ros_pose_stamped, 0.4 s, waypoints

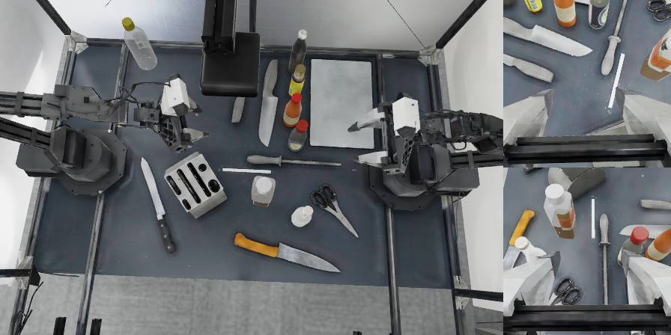R 1 -244 298, -1 81 -58, 100 1 0, 62. L 56 116 240, 20 -70 -69, -96 -29 1, 61. Camera -267 -27 1037, 26 1 -96, 5 -100 0
right_pose: {position: {x: 0.0006, y: -0.2442, z: 0.2978}, orientation: {x: -0.627, y: -0.630, z: -0.322, w: 0.326}}
right_gripper: {position: 0.0622}
left_pose: {position: {x: 0.0565, y: 0.1156, z: 0.2397}, orientation: {x: 0.738, y: -0.546, z: 0.315, w: 0.240}}
left_gripper: {position: 0.0612}

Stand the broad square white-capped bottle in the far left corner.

right_pose: {position: {x: 0.0004, y: -0.2444, z: 0.2975}, orientation: {x: -0.627, y: -0.630, z: -0.322, w: 0.326}}
left_pose: {position: {x: -0.0650, y: 0.0001, z: 0.2184}, orientation: {x: 0.609, y: -0.699, z: 0.249, w: 0.281}}
left_gripper: {position: 0.0622}
